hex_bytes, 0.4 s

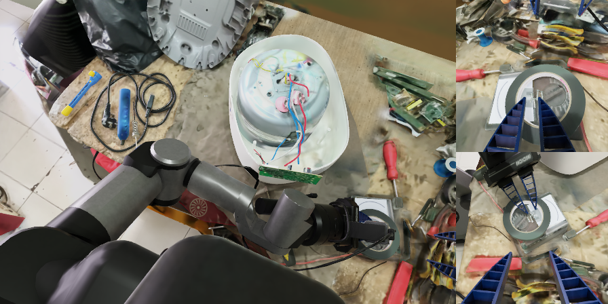R 454 636 -5, -51 82 27, 48 0 88, 54. L 345 712 51, 85 53 1, -8 14 -99, 18. Camera 769, 0 95 33, 100 0 0

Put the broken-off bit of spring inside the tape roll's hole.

80080080080080080075178D8834DF7D078F890D44
